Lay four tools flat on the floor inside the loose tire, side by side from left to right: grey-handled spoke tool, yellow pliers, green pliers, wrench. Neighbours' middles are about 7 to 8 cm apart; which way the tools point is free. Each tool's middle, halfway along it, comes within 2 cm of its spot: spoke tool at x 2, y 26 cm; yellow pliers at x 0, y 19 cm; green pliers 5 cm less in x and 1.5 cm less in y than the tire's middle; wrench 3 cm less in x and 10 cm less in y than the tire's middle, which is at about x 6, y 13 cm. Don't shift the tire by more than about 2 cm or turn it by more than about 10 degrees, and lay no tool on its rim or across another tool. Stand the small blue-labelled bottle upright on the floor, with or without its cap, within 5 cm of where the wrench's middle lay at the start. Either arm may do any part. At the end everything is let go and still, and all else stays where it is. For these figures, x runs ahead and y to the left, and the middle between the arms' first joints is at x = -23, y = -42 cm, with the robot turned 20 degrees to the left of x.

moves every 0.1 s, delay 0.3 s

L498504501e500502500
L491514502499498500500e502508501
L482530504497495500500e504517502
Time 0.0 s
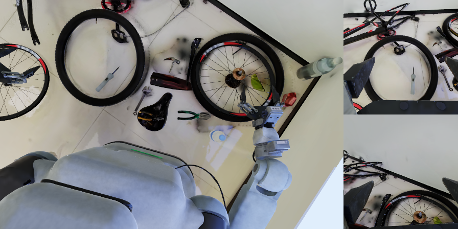C587 R572673286501529596600499499102e542679133 L376672309549559564580499440102e344641171

L476546505496493501500e506525504
L474561506495493501500e508531506
L478574505493493500500e510536510
L485586503491494501500e512541514
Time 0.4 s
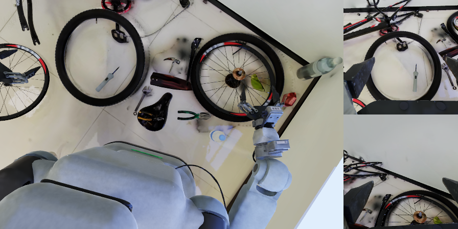C587 R572673286501529596600499499102e542679133 L370683311544562565583500444102e346647172

L496596502489496502500e514543517
L509600501489499502500e516544522
L522601500489502503500e517543525
L533598499489504504500e518541528
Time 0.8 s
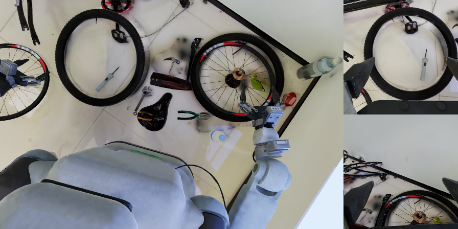C587 R572673286501529596600499499102e542679133 L362716312536571560587497451102e350661177

L542590499489507505500e518538531
L546581499490509506500e518534532
L546569501492511506500e517529531
L543556501494511506500e515524529
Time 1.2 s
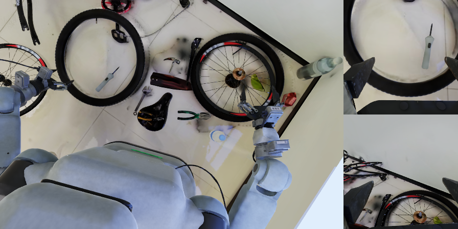C587 R572673286501529596600499499102e542679133 L373755311533582546585496447102e357677187

L537543502496510505500e513518524
L528531502497508504500e510513519
L517518501498505503500e506508512
L507507501e503503505
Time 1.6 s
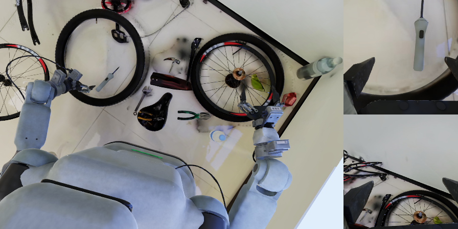C587 R572673286501529596600499499102e542679133 L389778312531589534576498435102e362686198

L502502500
hold
hold
hold
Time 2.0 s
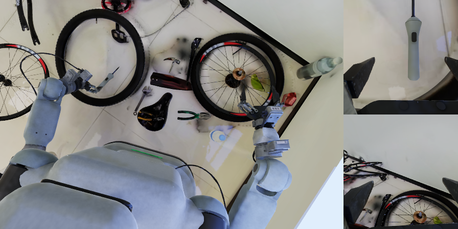C587 R572673286501529596600499499102e542679133 L393783312530590531573499432102e364689202

L504506501500500500460
L508510502500500499460
L510512503500499499460
L508512503500499500474
L508512503500500500487
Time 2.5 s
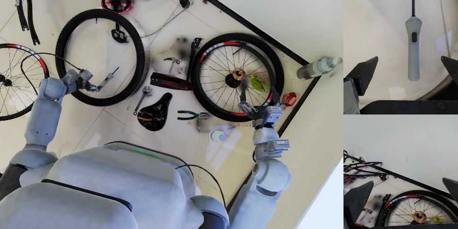C587 R572673286501529596600499499102e542679133 L395785313530590531573499432069e366690203

L507513503500500500494
L507513504
L507513503
L507513504e513509505
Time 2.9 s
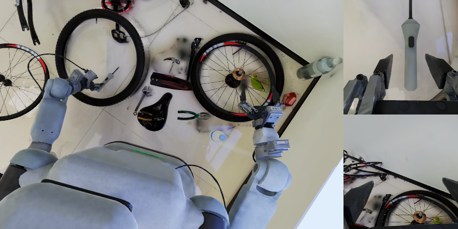C587 R572673286501529596600499499102e542679133 L397789314530590531574499432050e369692204

L506513503e514509504
L507513504
L503513505
L504514504
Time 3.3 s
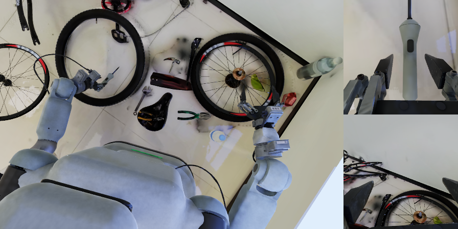C587 R572673286501529596600499499102e542679133 L401795315530590531573499432050e372695206

L503509502
L501506501
L500505502
L501504501500500500460
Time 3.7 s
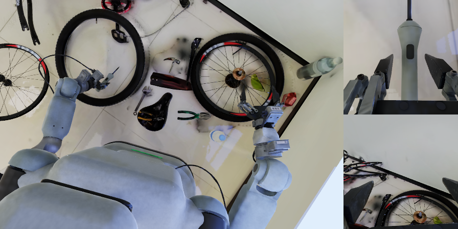C587 R572673286501529596600499499102e542679133 L402799316530590531574498432050e375697208

L501502500500500500460
L500500501500500500460
L500500501500500500472
L500500500500500500472
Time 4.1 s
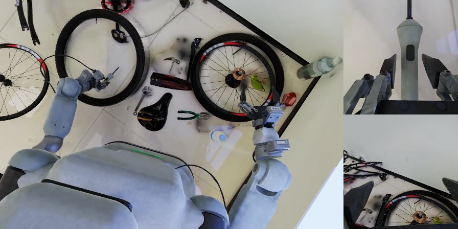C587 R572673286501529596600499499102e542679133 L402801316530590531574499432028e376697209

L500500500500500500472
L500498500
L500496500
L499491501
L498485503e502500495
L496482505501499500490e502500495
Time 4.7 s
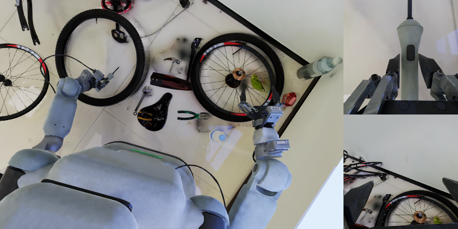C587 R572673286501529596600499499102e542679133 L402800316530590531574498433028e376697209

L497482506
L497483504
L495484506501499500490
L492485509501498500490
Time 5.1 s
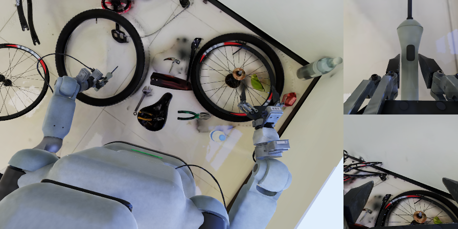C587 R572673286501529596600499499102e542679133 L401796317530590531574498433028e376697208

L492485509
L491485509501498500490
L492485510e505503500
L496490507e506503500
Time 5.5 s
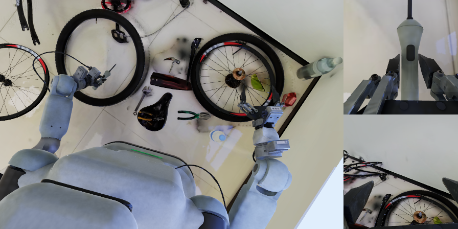C587 R572673286501529596600499499102e542679133 L399791318530590531575498434028e375697208

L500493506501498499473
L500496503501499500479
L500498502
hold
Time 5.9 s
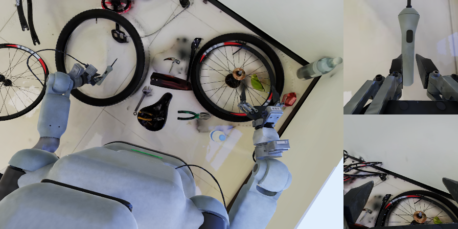C587 R572673286501529596600499499102e542679133 L397787320529590532577498436003e375697208

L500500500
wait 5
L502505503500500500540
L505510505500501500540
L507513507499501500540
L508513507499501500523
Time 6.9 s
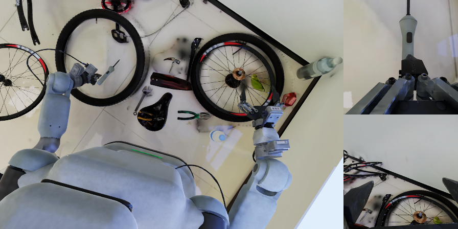C587 R572673286501529596600499499102e542679133 L397787321528590533577499436006e376697209

L508512507500501500511
L507513505e514507508
L506514504e515507508
L506514505
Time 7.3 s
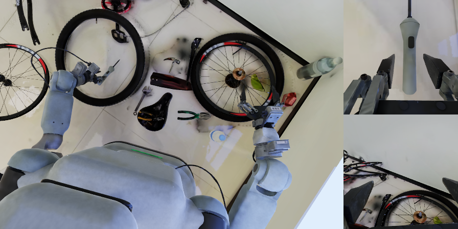C587 R572673286501529596600499499102e542679133 L400792324529590533576500435047e379699212

L503514506
L504514505
L505511503
L503508502
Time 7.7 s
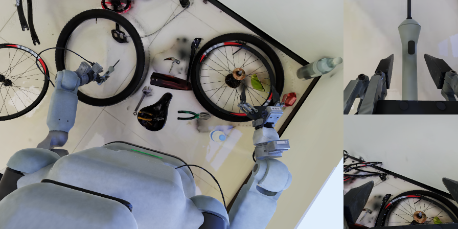C587 R572673286501529596600499499102e542679133 L401797326529590533576500435048e382701215

L502504501499500500460
L502502500499500500460
L502501500500500500461
L501501500500500499473
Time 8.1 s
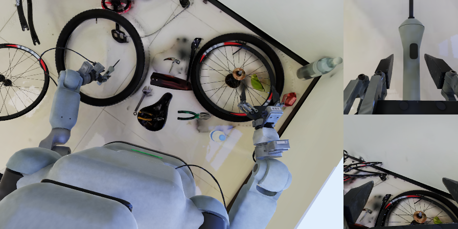C587 R572673286501529596600499499102e542679133 L402800327529590532576499435039e384701217

L501501500500500499473
L501501499499500500473
L500499499
L500497499
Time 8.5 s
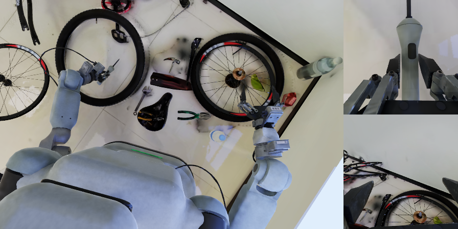C587 R572673286501529596600499499102e542679133 L402800327529590533576499435028e384701217

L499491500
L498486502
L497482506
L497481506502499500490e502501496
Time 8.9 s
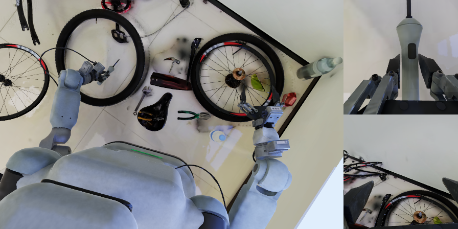C587 R572673286501529596600499499102e542679133 L403800326529591531576498435028e384701217

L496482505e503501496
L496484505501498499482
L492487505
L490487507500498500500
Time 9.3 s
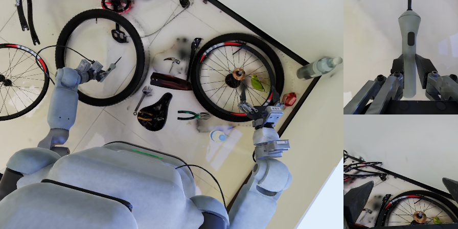C587 R572673286501529596600499499102e542679133 L402794328528590532576499436001e383701216

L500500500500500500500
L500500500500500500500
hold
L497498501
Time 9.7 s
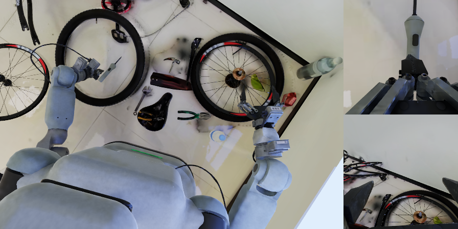C587 R572673286501529596600499499102e542679133 L399790329528590533578499437000e382701216

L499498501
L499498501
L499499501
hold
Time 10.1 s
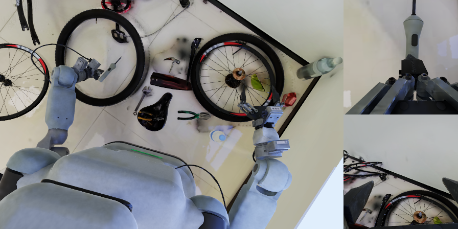C587 R572673286501529596600499499102e542679133 L400791328528591532578498437000e382701216

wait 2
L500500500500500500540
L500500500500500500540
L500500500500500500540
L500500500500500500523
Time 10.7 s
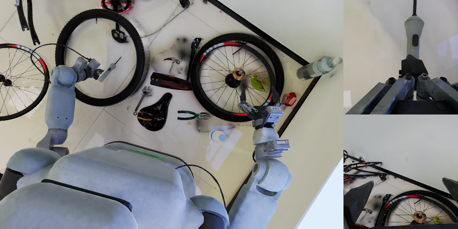C587 R572673286501529596600499499102e542679133 L399791328528590532578498437006e382701216

L500500500500500500511
hold
hold
hold
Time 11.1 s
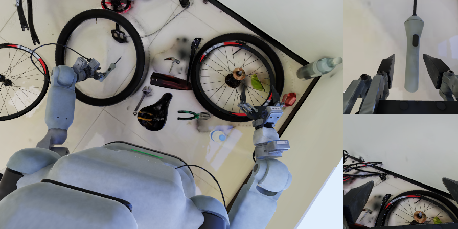C587 R572673286501529596600499499102e542679133 L399791328528590532578498437047e382701216

hold
L502504500
L503507501500501500500
L505509501500502500500
L506509501
L505509500500501500500
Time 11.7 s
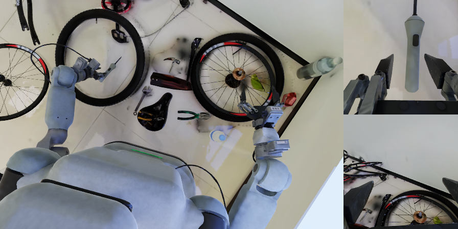C587 R572673286501529596600499499102e542679133 L399792329528590532578498437048e383701216

L506508500
L505507500500501500500e509503501
L505506500e509503501
L505505501501501499500
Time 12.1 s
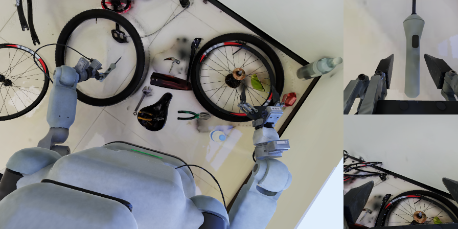C587 R572673286501529596600499499102e542679133 L401795329528590532576499435048e384701218

L503504501
L502504500
L503504501
L503504502
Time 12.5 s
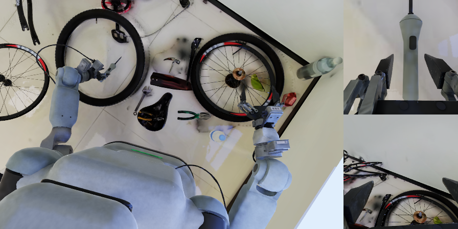C587 R572673286501529596600499499102e542679133 L402796329529590532575499434048e386702218

L503505502
L503505502
L504505501
L504505501
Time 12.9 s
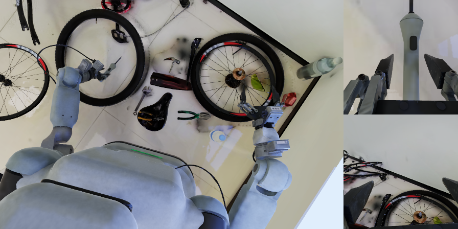C587 R572673286501529596600499499102e542679133 L402798330529590533575499434048e386702219

L504506501
L504505501
L503503501500501500460
L503501500500501500460
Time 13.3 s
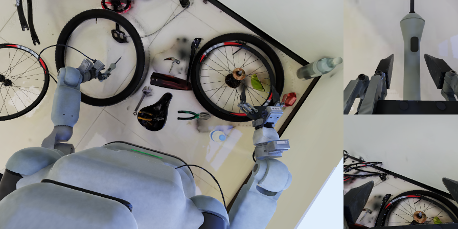C587 R572673286501529596600499499102e542679133 L403799330529590532575499434048e387702220

L502501500500500500461
L501500500500500500475
L501500500500500500475
L501500500500500500475
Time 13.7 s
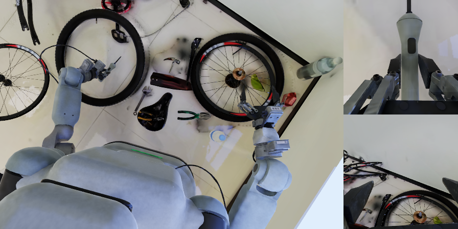C587 R572673286501529596600499499102e542679133 L403800330530590532575499434026e387702220

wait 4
L500497501
L500493501
L495492503
L489492506500499500490
L485493508
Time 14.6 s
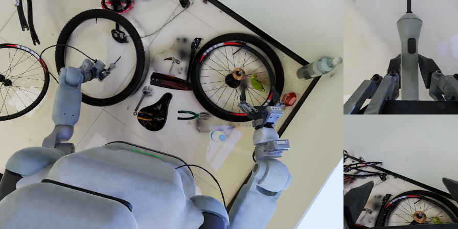C587 R572673286501529596600499499102e542679133 L404799330530590532575499434026e387702220

L485492509501498500490
L486493509
L486495508500498500490
L485497509500497500490
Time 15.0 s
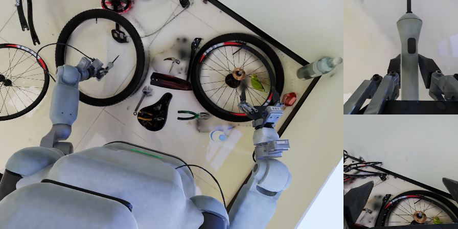C587 R572673286501529596600499499102e542679133 L399797332529590532576499435026e385702221

L485497509
L484498509501498500490
L487497508
L487497508501498499490
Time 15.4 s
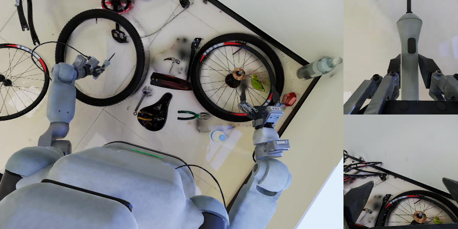C587 R572673286501529596600499499102e542679133 L394797334528590533578499437026e384701224

L486497509e503500508
L483498509500498500490e503500509
L485497510500497500490
L490498507
